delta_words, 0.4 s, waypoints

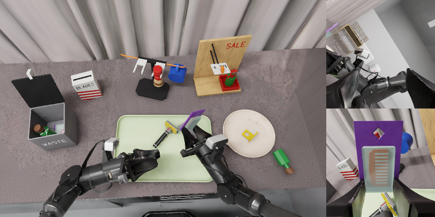R 77 708 286, -49 4 87, 80 43 42, 38. L -35 596 154, 96 -18 21, -3 -83 -56, 69. Camera 848, -2 89 46, 100 2 0

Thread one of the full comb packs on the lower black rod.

R right 19 down 6 away 47 tipaway 3 cw 8 tipright 9 close 11 L tipaway 0 open 1
